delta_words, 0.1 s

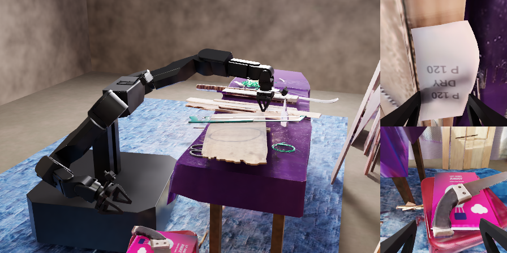R -238 804 1354, 90 37 -24, -25 -1 -97, 74. L 357 615 1945, 1 100 1, -38 1 -92, 54. Base. Camera 661, 0 34 94, 100 0 0

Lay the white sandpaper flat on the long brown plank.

R right 0 open 1 L right 1 down 9 tipaway 0 close 40 B500500500
